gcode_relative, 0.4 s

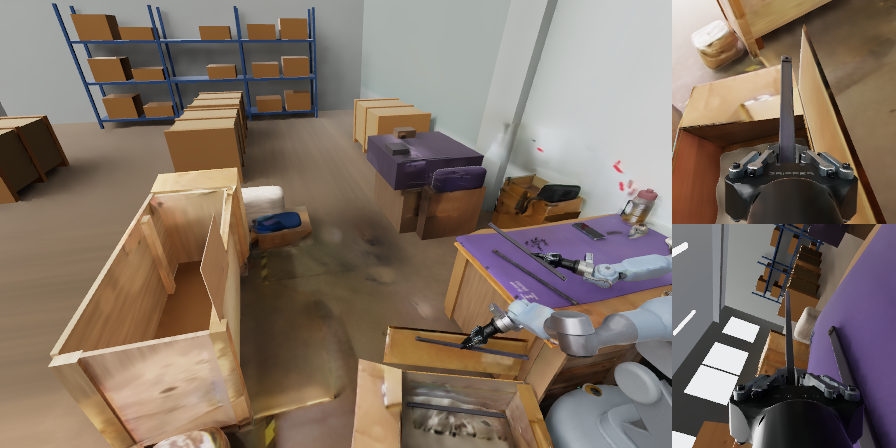R 601 113 745, 75 66 -7, 18 -30 -94, 11. L 323 632 531, 15 64 -76, 86 -46 -21, 22. Camera -421 1371 1718, 83 -18 -53, -22 -98 0

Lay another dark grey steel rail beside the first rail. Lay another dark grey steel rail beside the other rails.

T1 G91 G1 X1.1 Y3.6 Z-0.2 A0.6 B0.4 C0.3 S0.0
T2 G91 G1 X-45.4 Y17.3 Z-96.1 A2.6 B0.8 C5.9 S0.0
